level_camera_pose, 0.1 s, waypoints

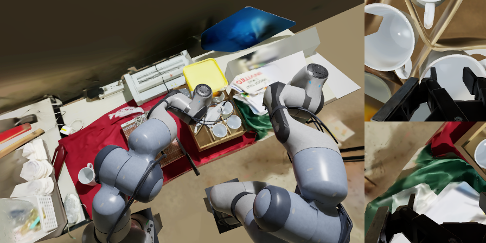R 442 920 392, 1 100 0, -93 1 38, 88. L 86 1104 421, 0 100 -1, -59 -1 -81, 43. Camera 1200, 0 94 35, 100 0 0
R611730348501600500407501538088 L521776355500600499441499419043

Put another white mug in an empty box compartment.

R610730348500600500407500538088 L522780356500600500442500418083
